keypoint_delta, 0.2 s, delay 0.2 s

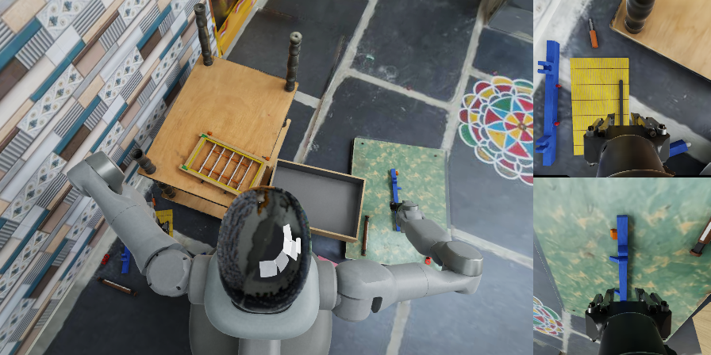R 644 1426 436, 25 84 49, -97 25 6, 41. L -444 1451 289, 0 100 0, 99 0 13, 32. Camera 1533, 2 93 36, 100 -2 0

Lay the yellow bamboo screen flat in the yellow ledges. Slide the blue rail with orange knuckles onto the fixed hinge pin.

R504505497505499501496502501 L500500500504500501496500499
